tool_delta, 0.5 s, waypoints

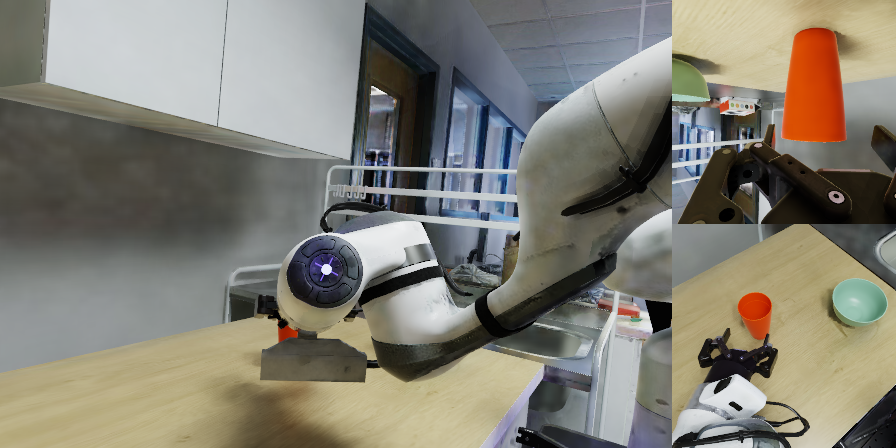R -40 188 735, -11 37 92, -99 0 -12, 88. Camera 307, 0 4 100, 100 -8 0

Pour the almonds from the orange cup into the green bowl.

R499506502502496501500
